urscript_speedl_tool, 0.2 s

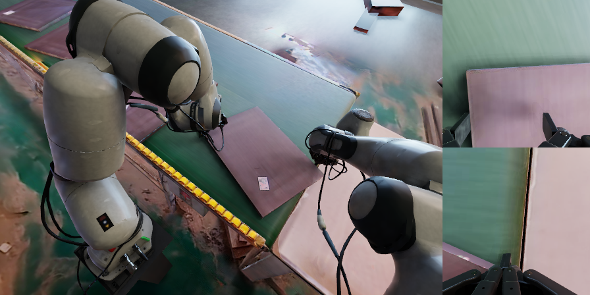R 535 769 501, 7 99 8, 83 -1 -56, 1. L 41 763 636, 16 97 18, 85 -23 47, 89. Camera 788, 8 81 59, 99 -10 0

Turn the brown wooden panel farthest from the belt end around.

speedl(in_tool([-0.131, 0.036, -0.009, 0.00, 0.00, 0.29]), a=5) # right
rq_move(255) # right
speedl(in_tool([0.061, 0.095, 0.025, -0.04, -0.11, 0.51]), a=5) # left
rq_move(0) # left
